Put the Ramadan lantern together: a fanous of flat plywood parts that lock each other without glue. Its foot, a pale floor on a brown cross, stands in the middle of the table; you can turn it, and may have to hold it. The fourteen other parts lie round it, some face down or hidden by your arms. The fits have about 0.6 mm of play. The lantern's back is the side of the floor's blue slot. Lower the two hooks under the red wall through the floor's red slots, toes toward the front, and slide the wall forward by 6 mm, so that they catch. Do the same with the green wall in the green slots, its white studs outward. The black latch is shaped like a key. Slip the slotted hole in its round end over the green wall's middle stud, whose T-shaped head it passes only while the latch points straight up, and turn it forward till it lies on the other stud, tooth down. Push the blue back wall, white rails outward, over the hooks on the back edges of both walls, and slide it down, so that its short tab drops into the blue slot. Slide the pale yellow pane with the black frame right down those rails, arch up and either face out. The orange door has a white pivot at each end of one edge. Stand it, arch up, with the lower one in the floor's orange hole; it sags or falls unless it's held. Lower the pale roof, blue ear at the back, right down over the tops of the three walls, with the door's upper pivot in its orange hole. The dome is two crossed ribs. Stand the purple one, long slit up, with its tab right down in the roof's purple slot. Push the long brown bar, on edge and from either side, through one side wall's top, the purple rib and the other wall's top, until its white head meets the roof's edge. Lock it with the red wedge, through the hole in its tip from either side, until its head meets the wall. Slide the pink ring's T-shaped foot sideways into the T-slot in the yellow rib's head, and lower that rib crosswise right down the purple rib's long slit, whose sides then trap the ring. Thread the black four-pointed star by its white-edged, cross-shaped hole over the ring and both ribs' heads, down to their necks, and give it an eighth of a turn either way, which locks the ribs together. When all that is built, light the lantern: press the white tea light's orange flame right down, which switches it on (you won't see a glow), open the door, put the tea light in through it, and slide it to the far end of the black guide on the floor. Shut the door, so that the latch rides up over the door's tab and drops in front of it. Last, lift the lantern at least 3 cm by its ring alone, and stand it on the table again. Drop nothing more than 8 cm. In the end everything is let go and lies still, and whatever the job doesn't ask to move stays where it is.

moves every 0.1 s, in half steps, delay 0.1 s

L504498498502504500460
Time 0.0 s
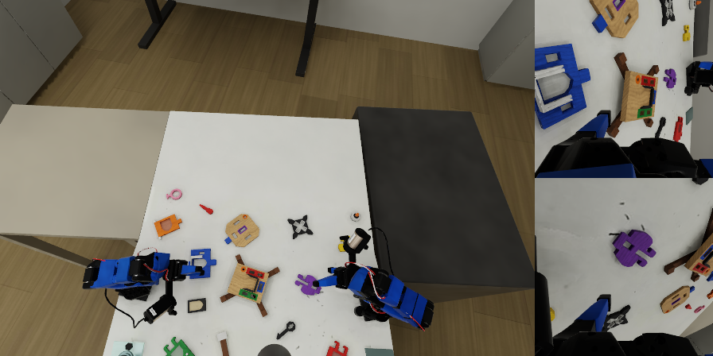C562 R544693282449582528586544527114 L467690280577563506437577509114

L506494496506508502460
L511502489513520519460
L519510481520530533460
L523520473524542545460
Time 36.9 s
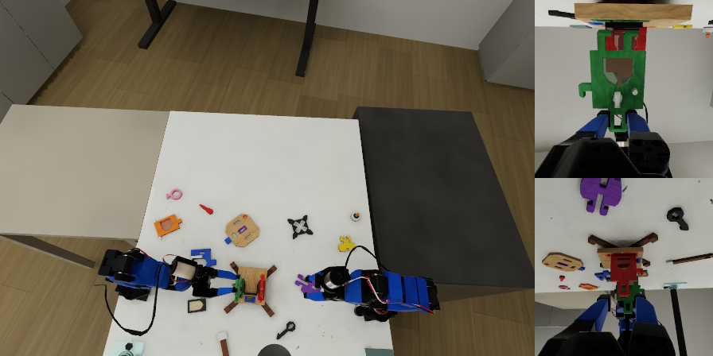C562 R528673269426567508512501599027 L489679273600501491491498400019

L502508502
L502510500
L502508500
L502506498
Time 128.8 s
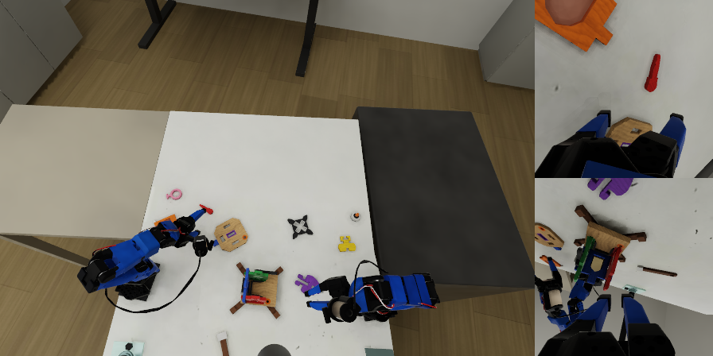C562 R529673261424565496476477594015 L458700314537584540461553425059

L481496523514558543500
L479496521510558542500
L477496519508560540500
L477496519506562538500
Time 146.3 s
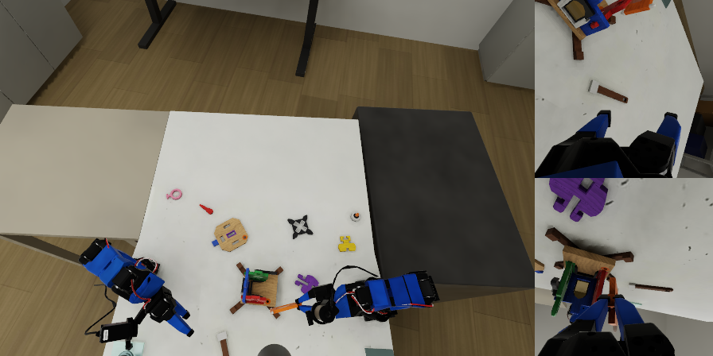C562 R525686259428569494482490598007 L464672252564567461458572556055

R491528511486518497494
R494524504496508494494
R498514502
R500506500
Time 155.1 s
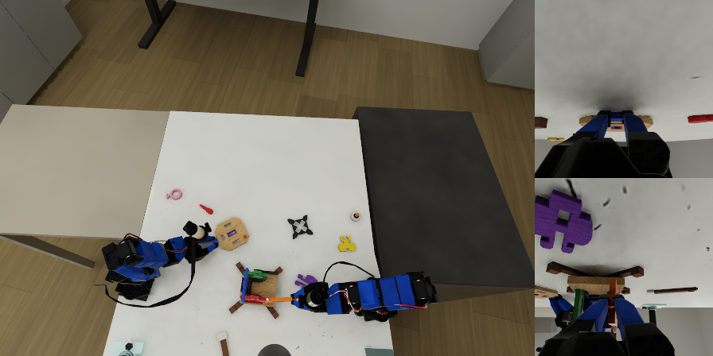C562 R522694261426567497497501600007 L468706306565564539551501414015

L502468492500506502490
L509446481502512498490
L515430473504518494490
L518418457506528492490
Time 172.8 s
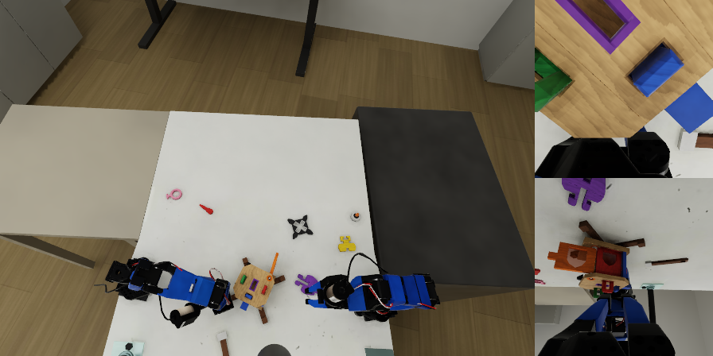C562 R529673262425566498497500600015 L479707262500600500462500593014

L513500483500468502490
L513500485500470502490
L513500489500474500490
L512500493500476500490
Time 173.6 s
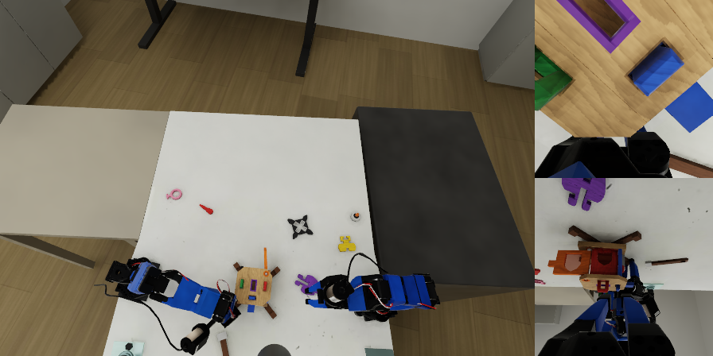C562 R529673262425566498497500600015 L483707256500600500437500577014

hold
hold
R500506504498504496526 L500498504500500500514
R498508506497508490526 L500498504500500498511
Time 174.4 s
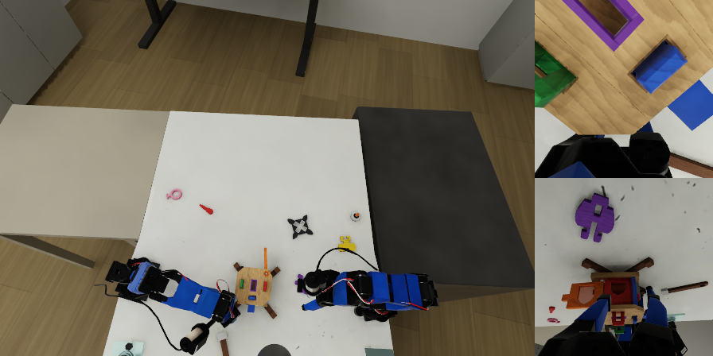C562 R528685269456589505518503598040 L482707256499600500437499577023

R503576548480544433500 L496474506498500494500
R504564542483540443500 L490458509498500492500
R503538526488524465500 L485444511493500474500
R501516512495512486500 L479436511488500459500
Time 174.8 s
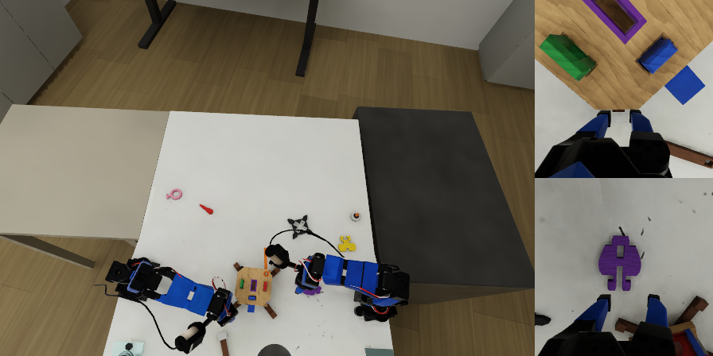C562 R529698277496600500543501590040 L481700257505600498437505577023

R498504504498506496500 L473432513483500447500
L467434516483500445500
L465434516483500445500
L467432514483500445500
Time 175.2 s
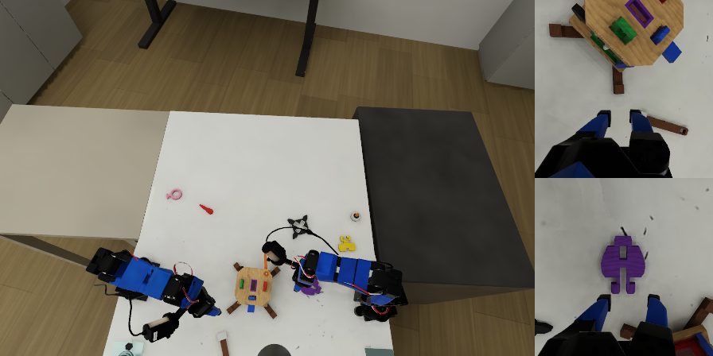C562 R529699278500600499545501589040 L475686259541590487444536575023

L471442514485500451500
L471454512488500461500
L480476509493500476500
L490492507497500490500
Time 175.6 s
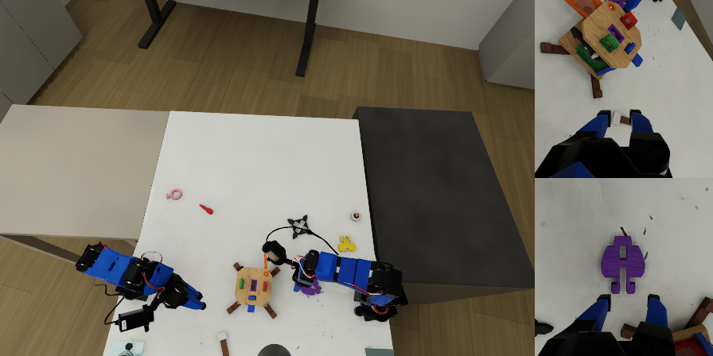C562 R529699278500600499546501589040 L469674261568570478461560569023

L496500504
L498502504
L500504504
L500504504
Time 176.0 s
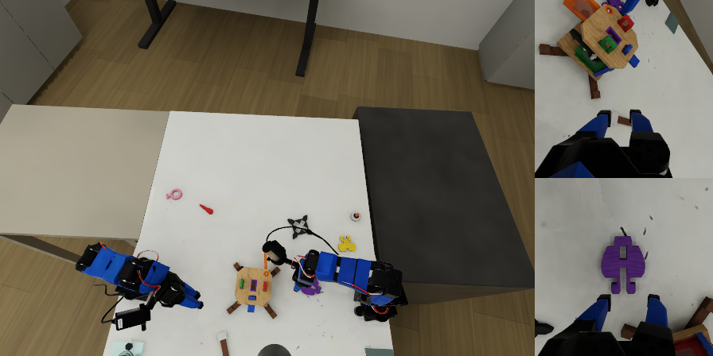C562 R529699278500600499546501589040 L469673261570568477462562569023

L500504504
hold
hold
hold
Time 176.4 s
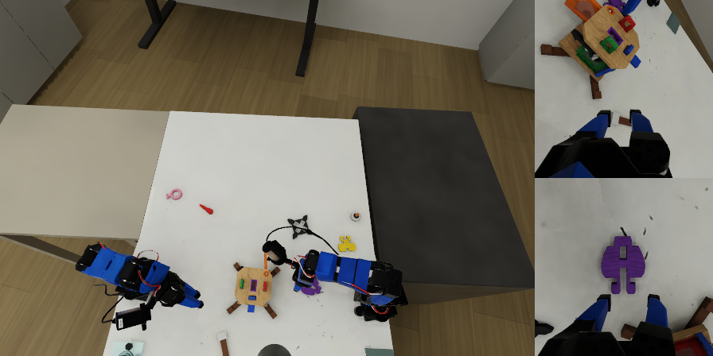C562 R529699278500600499546501589040 L469673262570568478462561569023

hold
hold
hold
R500506500500498500500
R502512502
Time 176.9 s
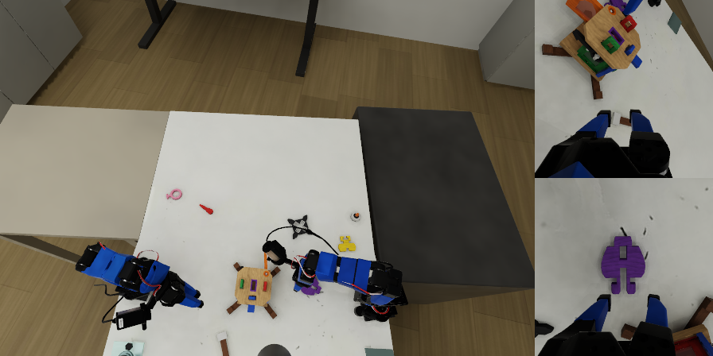C562 R529699278501600499546501589040 L469673262569569478461561569023

R504520502500496500500
R504530504
R504524502
R504514500
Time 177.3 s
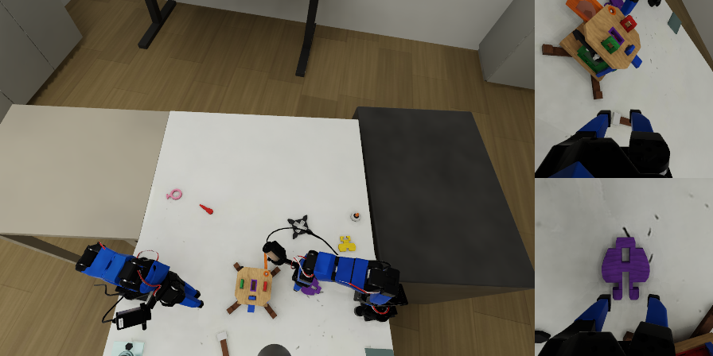C562 R529703279500600499546501589040 L469673262569569478461561569023

R500512500
R502514500
R502516500
R502518500
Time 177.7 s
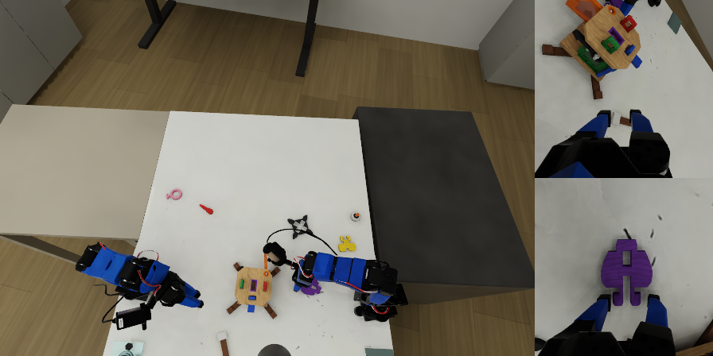C562 R529706279500600499546501589040 L469673262569569478461561569023

R496512492500498502490
R489502487502498504490
R491500490500498502463
R498502496500498500467
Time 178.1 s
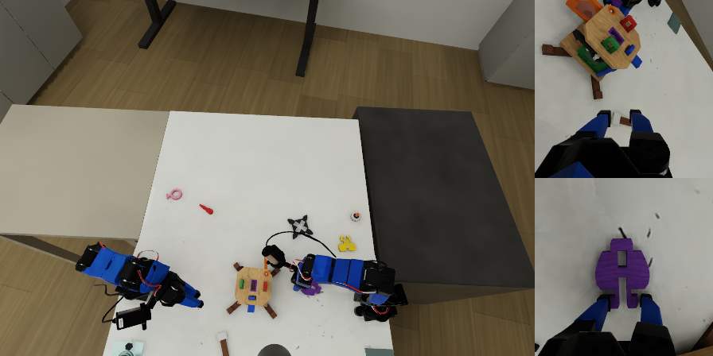C562 R528707278499600500545501589031 L469673262569569478461561569023

R500504496500498500473
R500504498500498500473
R500504498500498500473
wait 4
R500494500 L500500500500500498500
R500488500 L502500500
R500470500500498504490 L502498500
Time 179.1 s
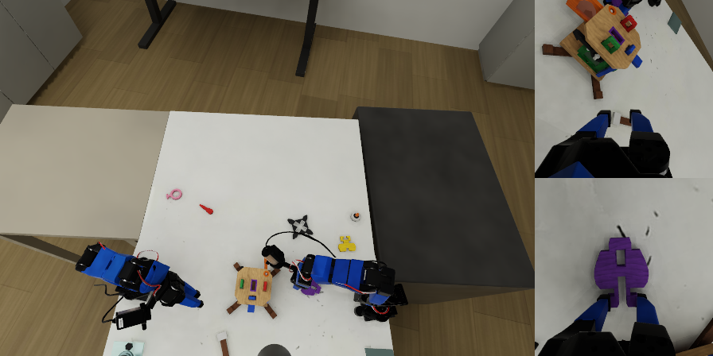C562 R528707278498600500545501589028 L468674262569569478461561569023

R498452500502496508490 L502496500498498496500
R480426501509492528490 L502496500
R468410498514488543490
R458408496517486555490
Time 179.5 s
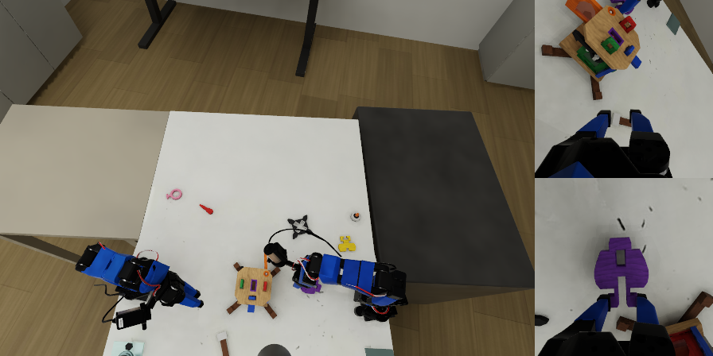C562 R526697278486599503542503590028 L469673262570568478462561569023

R456416498519484559490
R468438498514488543490
R486458497507494526490
R494476498505496514490
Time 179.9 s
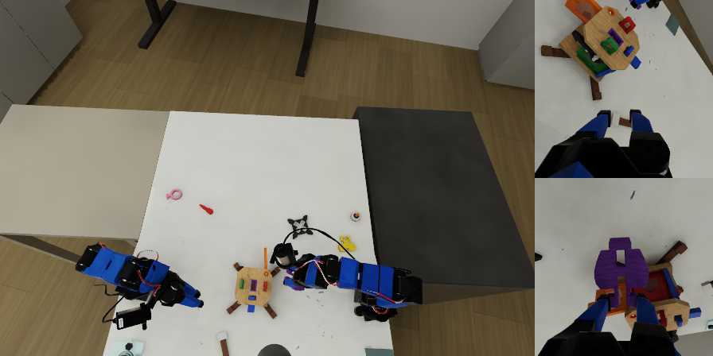C562 R518683277455589510533506594028 L469673262570568478462562569023

R498486498502498506490
R500492498
R500492498
R502492498
R502492498
R500494498
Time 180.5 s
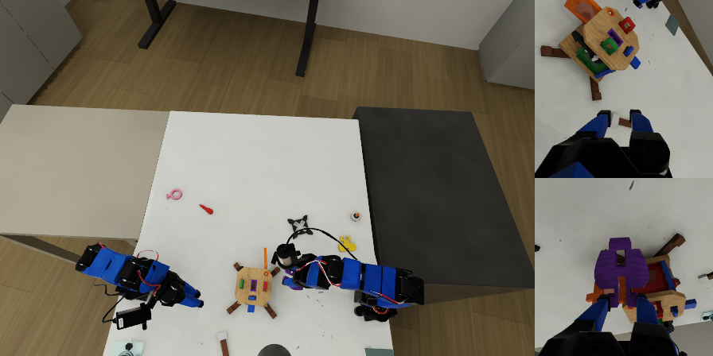C562 R518681277452587511532506594028 L469673262570567478462562569023

R500496500
hold
hold
hold
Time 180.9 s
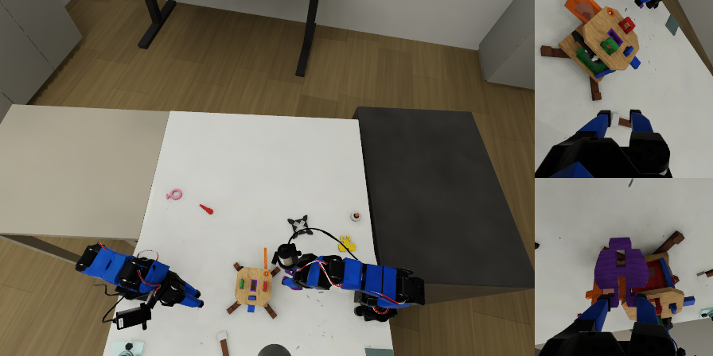C562 R518681277450586511532506595028 L469673262571567478462562569023

hold
R498498500502498502490
R496496498502498508490
R480474495508494530490
R466454494515490549490
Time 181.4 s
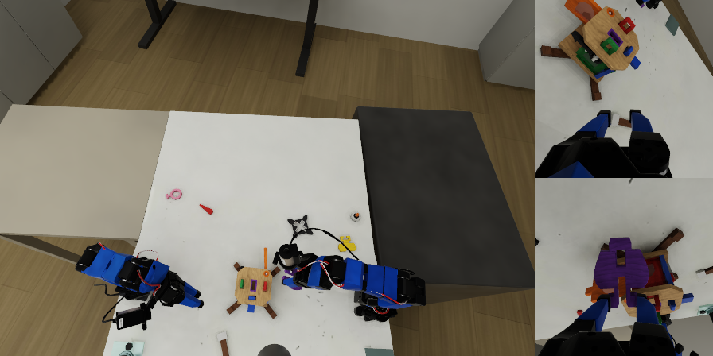C562 R517679277445583512530506595028 L469673262571567478462562569023

R453438488518488567490
R449430485520486575490
R453450484518488567490
R457472486515490559490
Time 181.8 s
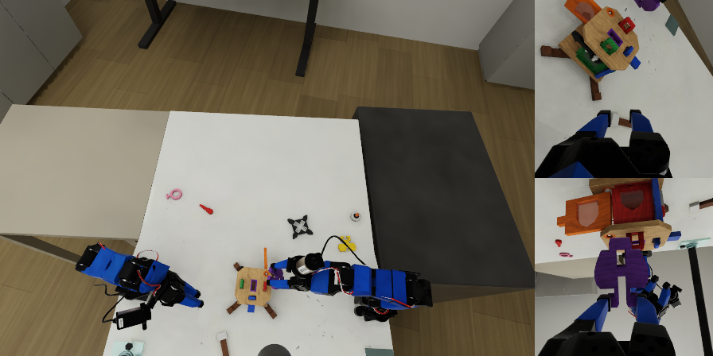C562 R506664274411542514518506598028 L469673262571567478462562569023

R465496488513492547490
R473514489508494538490
R481524491505496528490
R485530491505496520490
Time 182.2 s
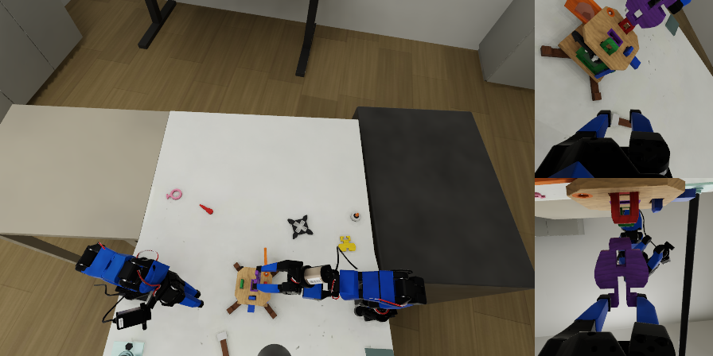C562 R499662272401505511511503599028 L469673262571567478462562569023

R492532494503498510490
R498532498
R500520500
R502514500
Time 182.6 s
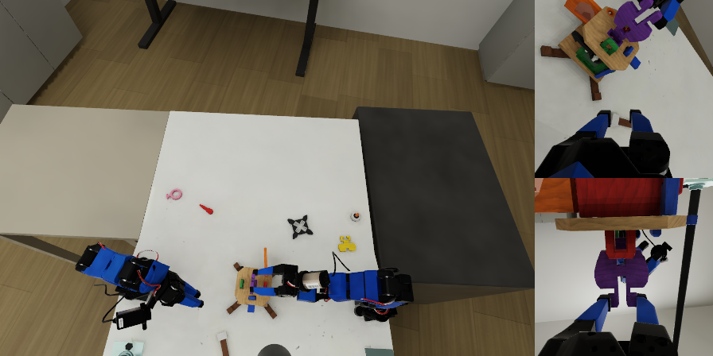C562 R498667271401498510510502599028 L469673262571567478462562569023

R502508500
R500508500
R500506500
R500504500
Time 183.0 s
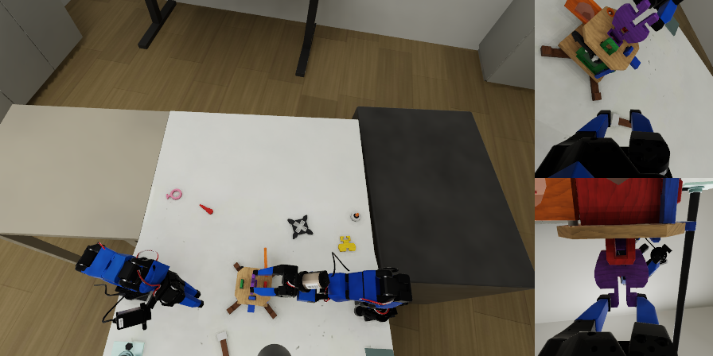C562 R498668271401498510510502599028 L469673262571567478462562569023

hold
hold
R502504500
R502506500498500498490
R502506502
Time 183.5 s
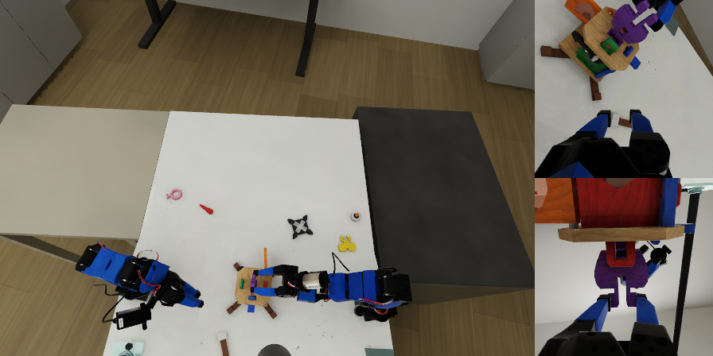C562 R498668271401498510510502599028 L469673262571567478462562569023

R502506502496500500490
R502508502
R502508502
R500508502
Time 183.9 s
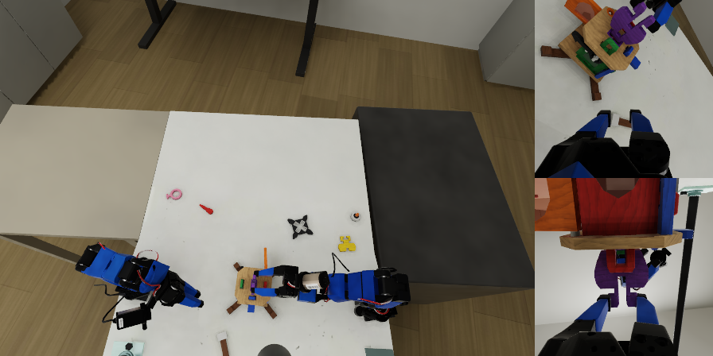C562 R498669271401498510510503599028 L469673262571567478462562569023

R500510502
R500510502
R500510502
R500512502
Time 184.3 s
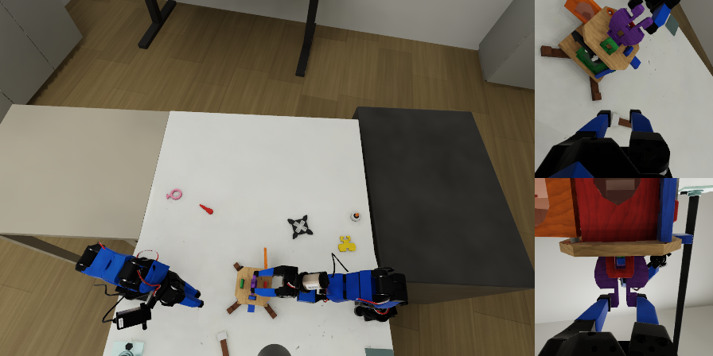C562 R498670271401497510510503599028 L469673262571567478462562569023

R500514502
R500510502
R498510502
R498510502
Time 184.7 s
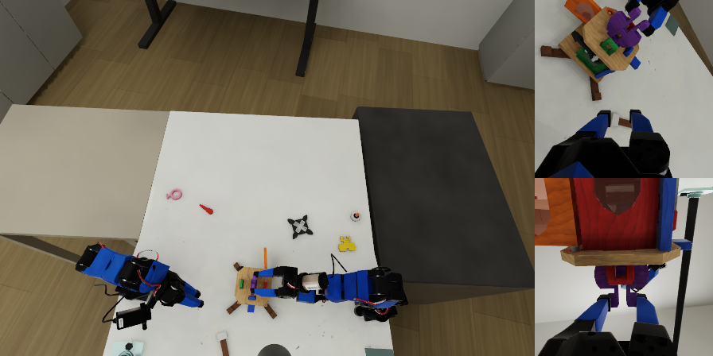C562 R498672271401497510510503599028 L469673262571567478462562569023

R500508502
R500506502
R500506502
R500506502
R500506502
R500506500
hold
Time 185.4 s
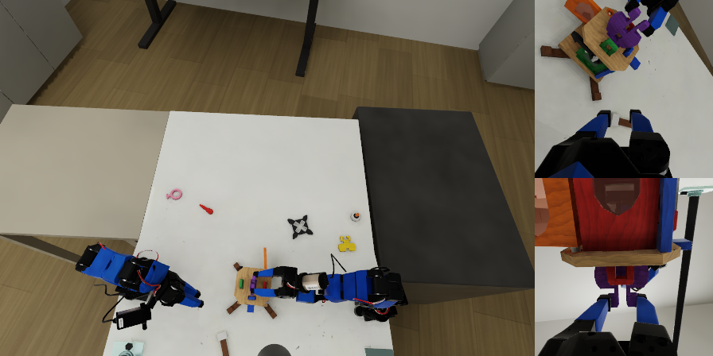C562 R498672271401496510510503599028 L469673262571567478462562569023

hold
R500502504500502500514 L504502494496498504500
R502500508500502500509 L505504490494498506500
R502498508500502500507 L513520477481486525500
R500490508 L522532465472474542500
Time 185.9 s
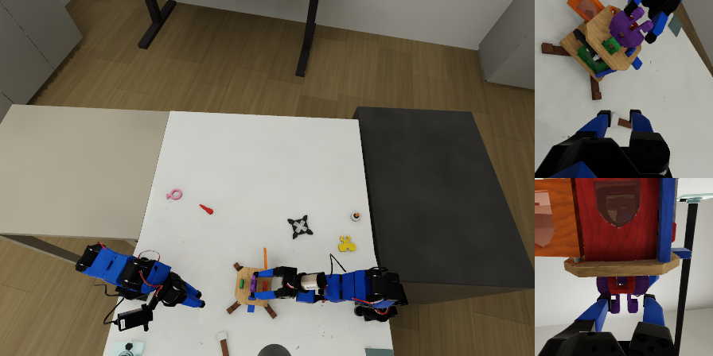C562 R498674272401499510510504599036 L470674261568570478456563564023

R502486504 L528544452473466552500
R506480504502502508500 L529550448473456557500
R522478501500502506500 L523554445481452559500
R534482500500502500500 L517556441489450557500
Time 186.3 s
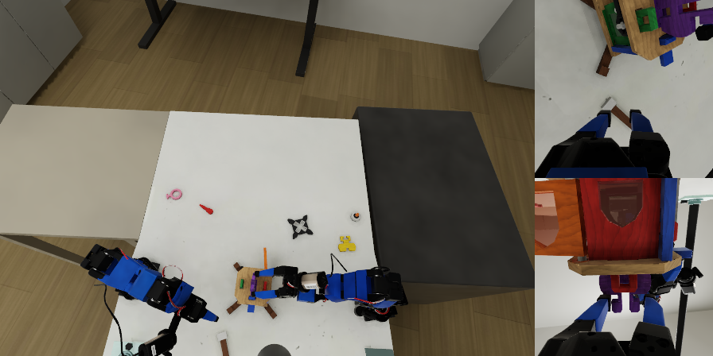C562 R500673272401499511511504599036 L477685251542588479415546525023

R544486500499502488500 L511556439497446556500
R550490497499502476500 L509554439505444552500
R550492497496502470500 L505548444510450542500
R550496497496500464500 L503544448514456533500
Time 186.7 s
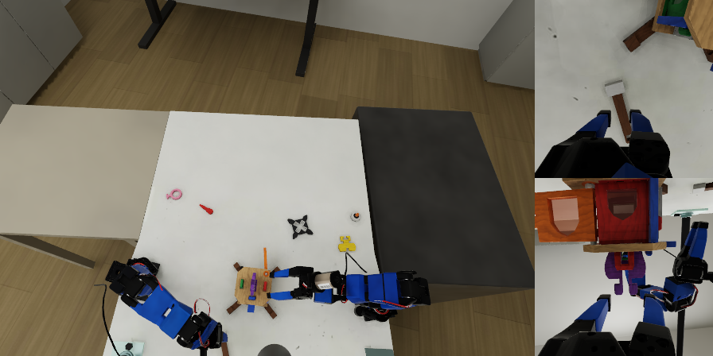C562 R509672271402516511512504599036 L479695241516598490402514489023

R550490497496500466500 L500526464509472520500
R548480497496500470500 L497516478507484510500
R546478496496500470500 L495508488502496504500
R548486495496500468500 L496504494
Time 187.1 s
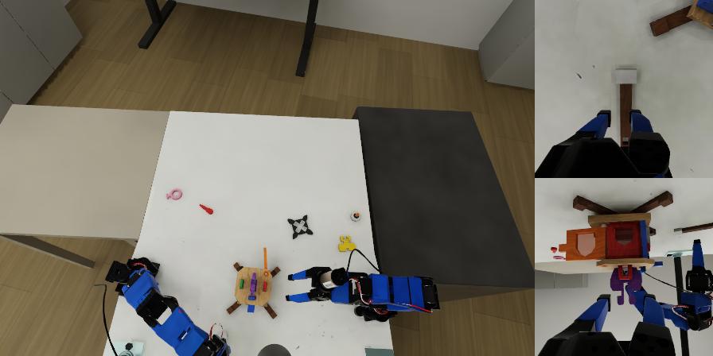C562 R520674270412547510513503599036 L480699235505600496404503471023

R542488498497500474500 L494500496
R534488498499500480500 L494500496
R520488499499500490500 L494502496
R508490502500500498500 L494502496
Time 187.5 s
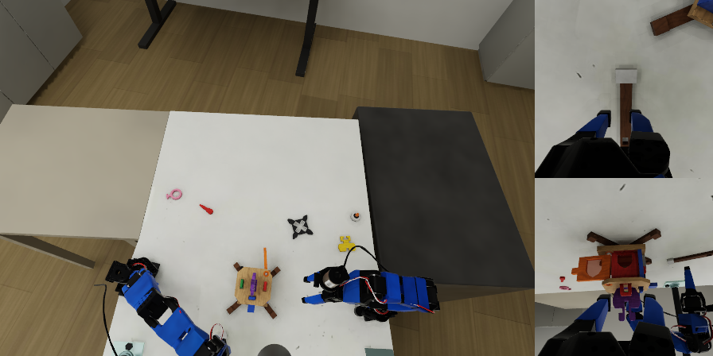C562 R528674269426567508514503599036 L480699235504600496405503470023

R504492502 L498500496
R500490502
R498490502
R500490502
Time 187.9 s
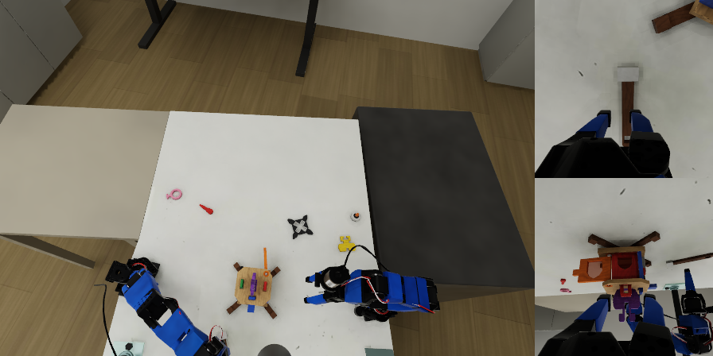C562 R529674269427568508514503599036 L480699235504600496404503471023

R500492502
R500494502
R500496500
hold
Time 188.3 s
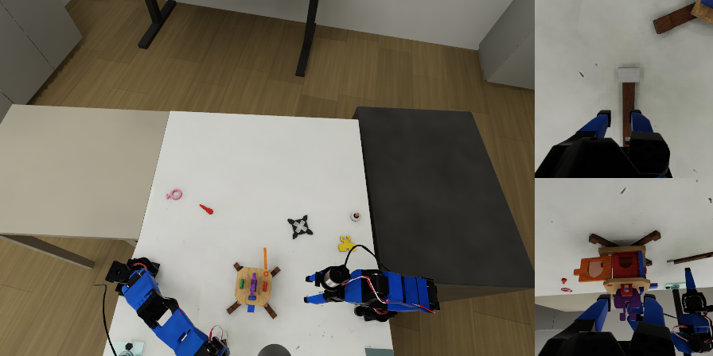C562 R529673269427567508514503599036 L480700235504600497404503471023

hold
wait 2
L504506504
L509512510
L515520509
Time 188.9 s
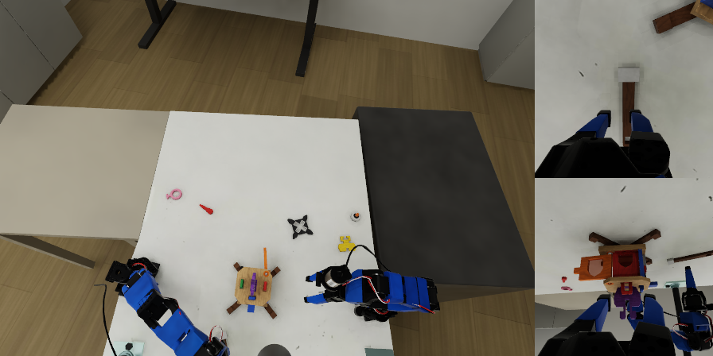C562 R529673269426567509514503599036 L480700235504600497404503471023

L518528507500500498500
L520520507498500496500
L518506505496498494500
L514504501496500494500
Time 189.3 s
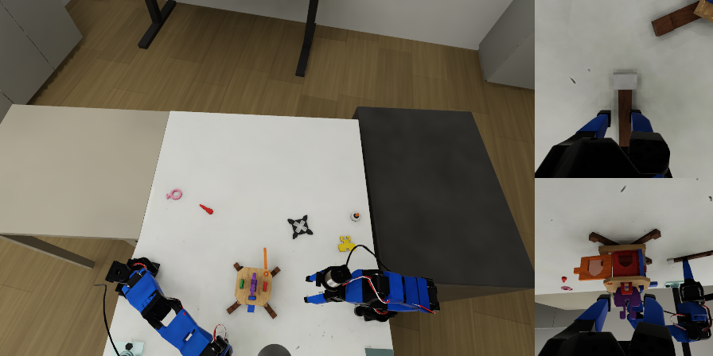C562 R529673269426567509514503599036 L481704235503600498404502471023

L508508504
L506516506
L502524508502500502500
L508510508500500500491
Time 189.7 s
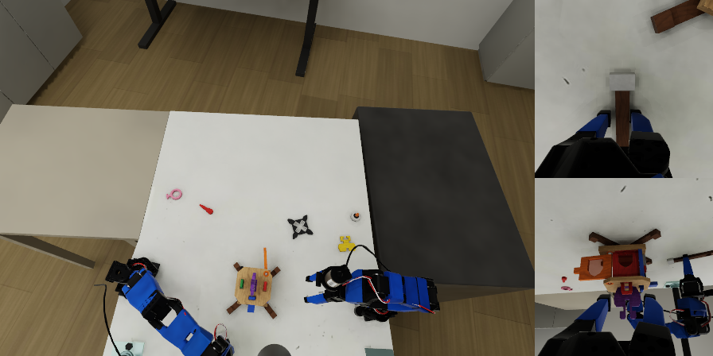C562 R529673269426567509514503599036 L482707235504600497404503471023

L515500509500500498491
L513502509500498500480
L506502508500498500484
L504502506500500500487
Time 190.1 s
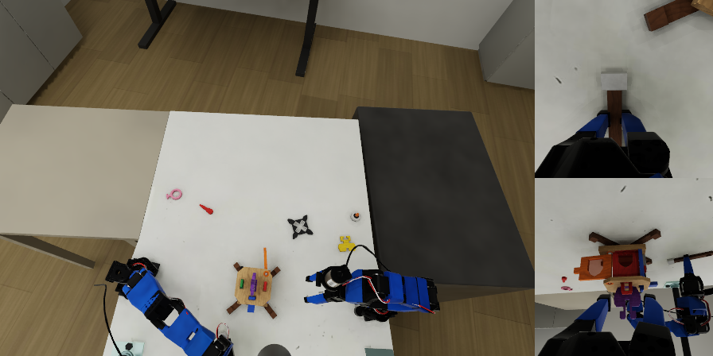C562 R529673269426567509514503599036 L483707235506600496404504471013

L504502508500500500487
L504500506500500500487
L504500506
L504500506
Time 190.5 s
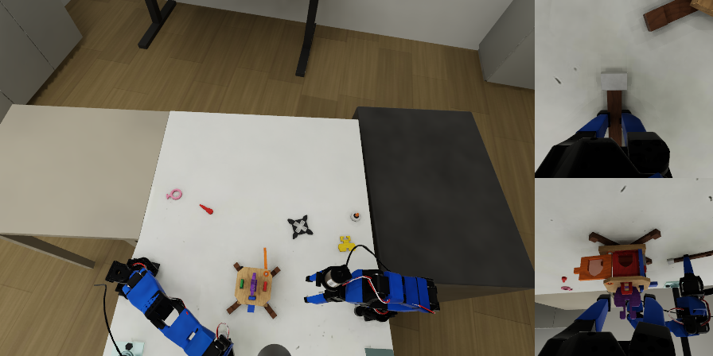C562 R529673269426567509514503599036 L483707235506600496404504471013

L502500504
hold
hold
hold
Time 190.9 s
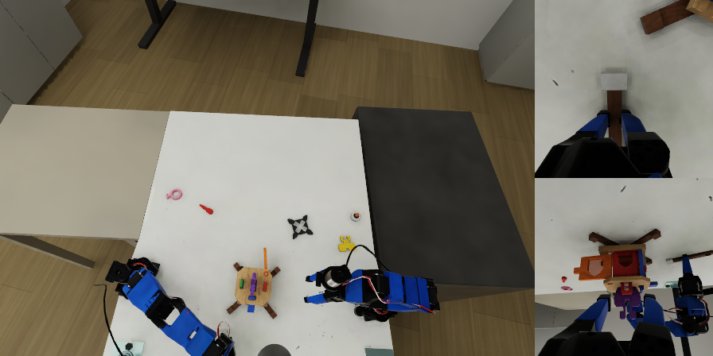C562 R529673269426567509514503599036 L484707236506600496405504471013

R494500494504494500485 L502492500498500498490
R489500489508486502485 L506484498498500496490
R473506473522464501490 L504470500496504494490
R456514460536446496500 L504456498493508490490
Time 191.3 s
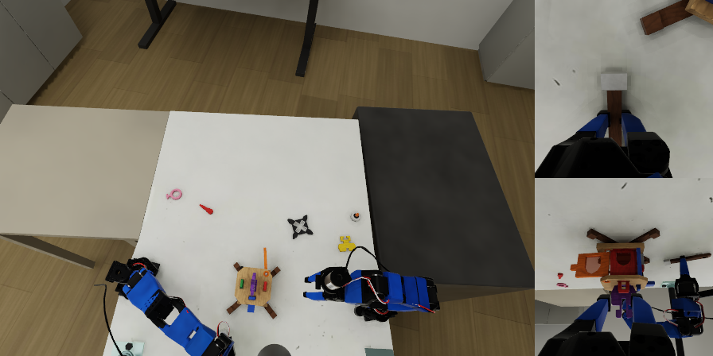C562 R527673267425566506506498600023 L484706236506600496404504471013

R449520447544434496500 L518450491487526473490
R445518437548426501500 L533450484480544455490
R448520427548424503500 L539452486483554443490
R452520420548424505500 L539456488488558433490
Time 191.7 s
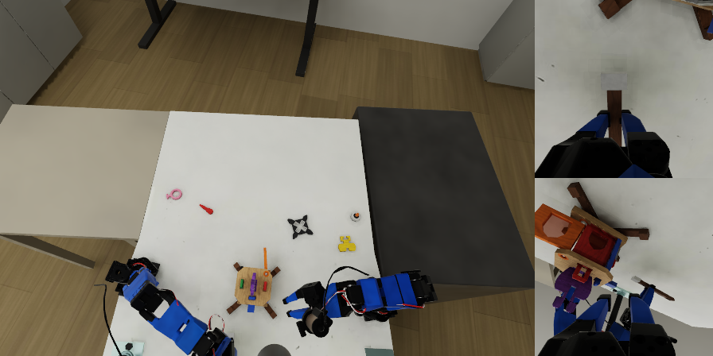C562 R515678254427568488452462579022 L489695233531593479405531500013

R462516422542432508500 L537456488494554428490
R470514427537440510500 L535456488502550426490
R481508453522462507500 L532462492506542430490
R493504476508484504500 L528468495509532437490
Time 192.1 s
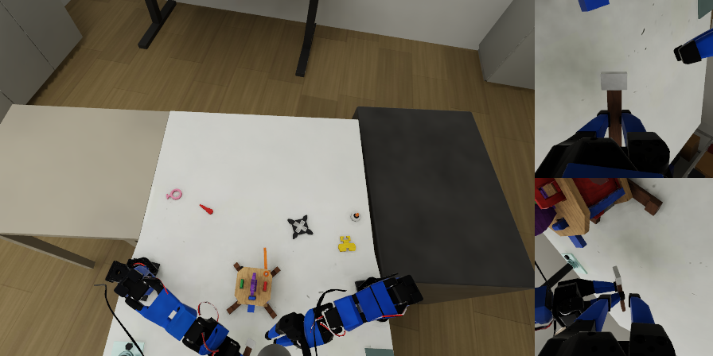C562 R509681240432569476429443541022 L497687230562567460441574533013

R497500490504492502500 L518478497506516462490
R500502494 L508488500501506482490
R500500496 L504492500499502490490
R500502496 L502492500
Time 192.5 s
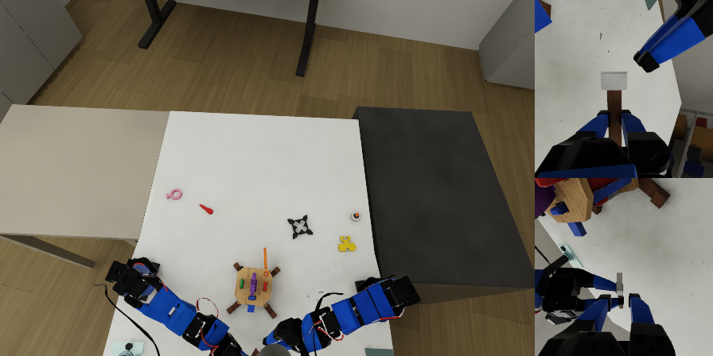C562 R509681239431568475428442538022 L499686230570557457458582540013

R500502496 L504490500
R500502496 L504492500
L504492500
L504492500
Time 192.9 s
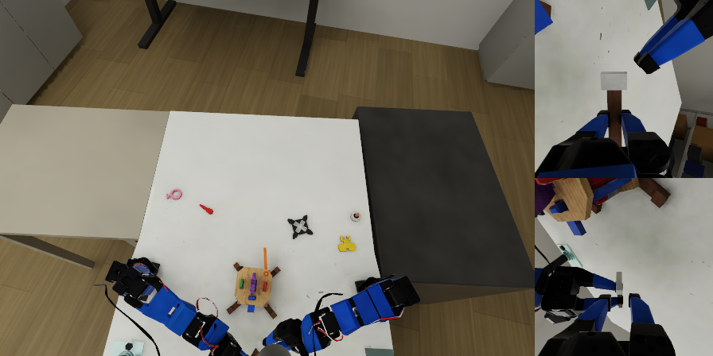C562 R508681239431568475428442538022 L499686230570557457458582540013

L502492500
L502496500
hold
hold
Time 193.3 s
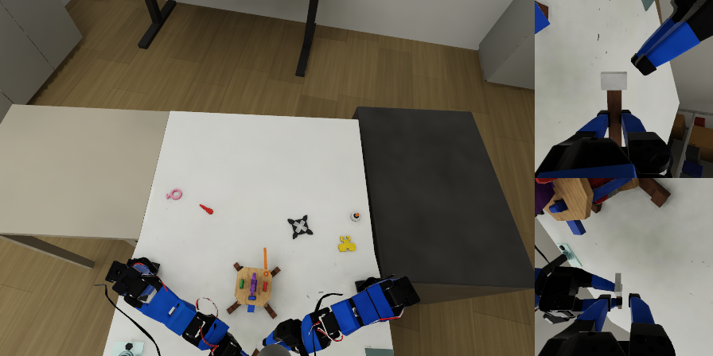C562 R508681239431568475428441537022 L499685230571556457459582540013

hold
R500506504500502498500
R500512508
R490514509500504502500
R480514507
